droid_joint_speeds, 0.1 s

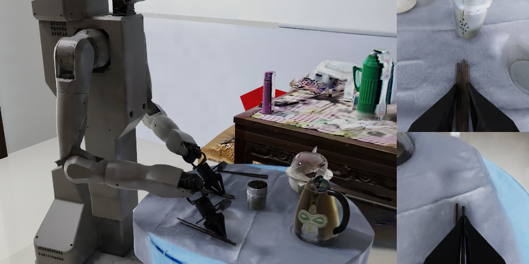R joints 0 -12 8 89 -35 -38 -33, 604 -294 33, 66 -22 -72, -32 -95 0, 5. L joints -2 23 -40 -98 41 31 -36, 492 53 14, 69 -12 -71, -16 -99 0, 23. Camera 999 -1660 941, -32 88 -34, 94 34 0

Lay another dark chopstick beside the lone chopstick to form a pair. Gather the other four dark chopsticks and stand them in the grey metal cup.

[-0.12, 0.01, 0.02, -0.29, 0.03, 0.13, -0.01, 1.00, -0.01, -0.01, -0.01, 0.01, -0.03, -0.04, -0.03, 1.00]
